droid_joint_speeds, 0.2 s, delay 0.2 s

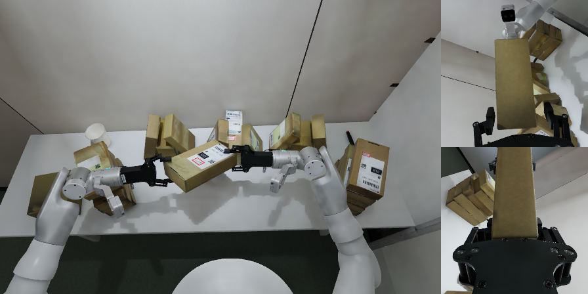R joints 47 29 -33 -82 18 -35 59, 470 8 323, 2 100 0, 48 -1 88, 48. L joints -45 75 39 -95 -42 -45 -54, 417 191 349, 20 -97 -11, -48 0 -88, 71. Camera 105 -3 1030, 50 5 -87, 2 -100 -4

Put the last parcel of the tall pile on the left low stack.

[0.00, 0.00, 0.00, 0.00, 0.00, 0.00, 0.00, 0.95, -0.02, -0.06, 0.01, -0.03, 0.07, 0.06, 0.04, 0.06]
